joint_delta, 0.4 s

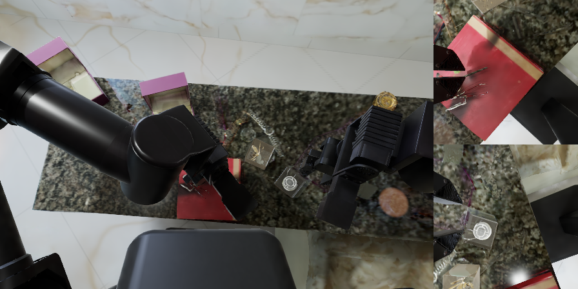R joints 47 -102 -51 -139 -2 -12 83, 277 -234 107, 0 0 -100, 34 94 0, 37. L joints 71 154 79 -142 31 63 -61, 263 22 71, 0 1 -100, -67 74 1, 8. Camera 143 -13 742, 29 2 -96, 7 -100 0

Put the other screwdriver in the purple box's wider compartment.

R500500500500500500500499 L581567645574873768812505
